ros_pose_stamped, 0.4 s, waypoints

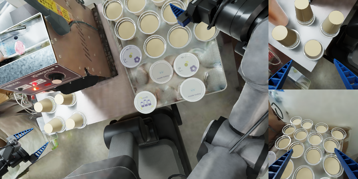R 441 -412 255, 75 31 -59, 37 -93 -2, 101. L 146 380 115, 30 -43 -85, -82 -57 0, 101. Camera 227 -278 719, 0 21 -98, -30 -93 -20
right_pose: {position: {x: 0.4412, y: -0.4117, z: 0.2553}, orientation: {x: -0.876, y: -0.163, z: -0.444, w: 0.096}}
right_gripper: {position: 0.1010}
left_pose: {position: {x: 0.1458, y: 0.3797, z: 0.1154}, orientation: {x: 0.853, y: -0.444, z: 0.244, w: 0.126}}
left_gripper: {position: 0.1010}

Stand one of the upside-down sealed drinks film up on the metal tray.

left_pose: {position: {x: 0.1687, y: 0.3456, z: 0.0450}, orientation: {x: 0.854, y: -0.444, z: 0.242, w: 0.126}}
